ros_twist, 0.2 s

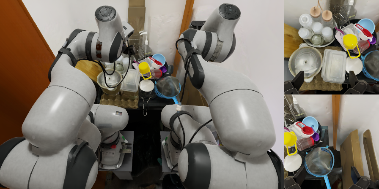R 353 -259 448, 51 1 -86, -1 -100 -1, 90. L 352 129 441, 50 1 -87, 1 -100 0, 90. Camera -309 -5 959, 60 3 -80, 2 -100 -2

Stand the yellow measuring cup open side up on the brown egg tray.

right_twist: {linear: {x: 0.000, y: 0.000, z: 0.000}, angular: {x: 0.00, y: 0.00, z: 0.00}}
right_gripper: {position: 0.090}
left_twist: {linear: {x: 0.045, y: -0.034, z: -0.036}, angular: {x: -0.07, y: -0.01, z: -0.06}}
left_gripper: {position: 0.090}
